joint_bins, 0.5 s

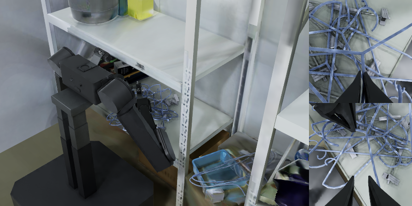R joints -15 33 50 -129 -29 -7 71, 286 -45 131, 39 50 -78, 82 -57 5, 23. L joints 19 -31 -41 112 45 -7 -71, 343 72 90, 23 -51 -83, -82 -56 11, 5. Camera -833 -1286 1410, 57 57 -59, 71 -70 0

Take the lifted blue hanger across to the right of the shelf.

163 140 122 113 162 100 103 61 149 155 109 107 116 150 124 0
